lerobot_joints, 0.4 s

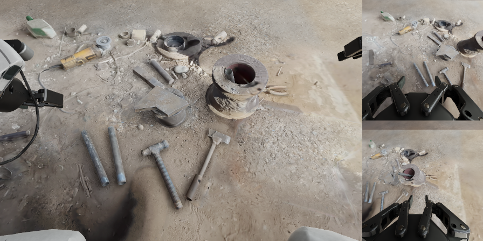R joints -20 -34 -3 -137 26 125 -46, 468 -412 467, 50 21 -84, 25 -96 -9, 42. L joints 8 -64 5 -163 -1 127 10, 346 365 408, 49 -1 -87, 2 -100 2, 89. Camera -16 -3 845, 59 3 -81, 3 -100 -2
{"right_j1.pos": -19.8, "right_j2.pos": -33.6, "right_j3.pos": -2.5, "right_j4.pos": -136.6, "right_j5.pos": 25.7, "right_j6.pos": 124.5, "right_j7.pos": -46.2, "right_grip.pos": 47, "left_j1.pos": 7.6, "left_j2.pos": -64.5, "left_j3.pos": 4.9, "left_j4.pos": -163.2, "left_j5.pos": -1.3, "left_j6.pos": 127.2, "left_j7.pos": 9.7, "left_grip.pos": 99}

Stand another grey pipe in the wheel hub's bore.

{"right_j1.pos": -19.4, "right_j2.pos": -36.0, "right_j3.pos": -2.8, "right_j4.pos": -139.1, "right_j5.pos": 24.8, "right_j6.pos": 126.7, "right_j7.pos": -48.0, "right_grip.pos": 47, "left_j1.pos": 7.6, "left_j2.pos": -64.5, "left_j3.pos": 4.9, "left_j4.pos": -163.2, "left_j5.pos": -1.3, "left_j6.pos": 127.2, "left_j7.pos": 9.7, "left_grip.pos": 100}
